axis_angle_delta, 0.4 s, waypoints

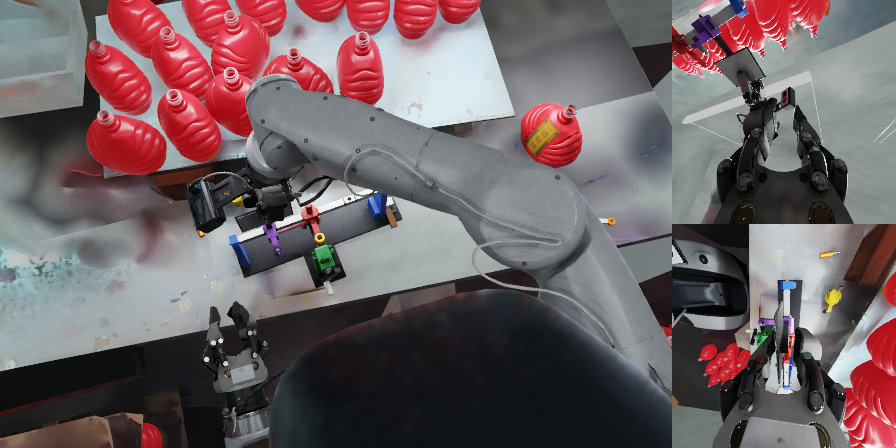R 482 73 214, -8 25 -96, 99 11 -5, 26. L 334 162 235, 99 0 14, -5 94 35, 20. Camera 163 35 1042, 31 -8 -95, -26 -97 0

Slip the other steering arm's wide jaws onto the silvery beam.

right position: 0.2 -1.0 2.5; rotation: -0.99 0.15 0.08 0.9; gripper: 2.9
left position: 0.0 0.1 0.0; rotation: 0.06 0.65 -0.76 0.1; gripper: 2.1
